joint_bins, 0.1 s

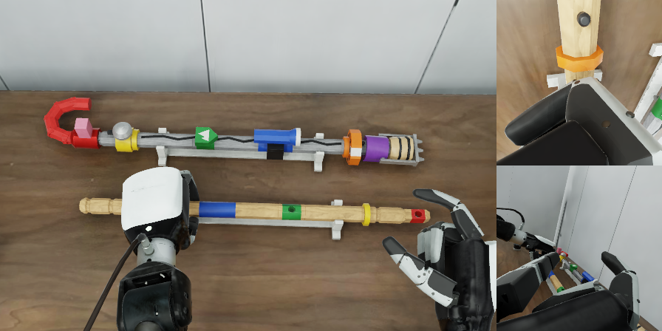R joints 2 -5 -2 -24 8 11 -3, 415 -181 193, 50 84 21, 80 -54 26, 56, tips -10 118 183, -8 193 178, -16 124 109, -30 128 112, -51 130 118. L joints -20 -15 1 -8 99 16 -42, 493 92 29, 16 -36 -92, 98 -3 18, 21, tips 45 140 167, 43 179 163, 39 129 100, 54 130 101, 76 130 103. Camera 150 8 844, 46 0 -89, 1 -100 0

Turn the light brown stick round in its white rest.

127 127 128 128 128 128 128 142 128 128 128 128 128 128 128 128 128 128 128 128 128 128 128 129 128 127 123 127 128 129 0 128 128 128 128 128 128 128 128 128 128 128 128 128 128 128
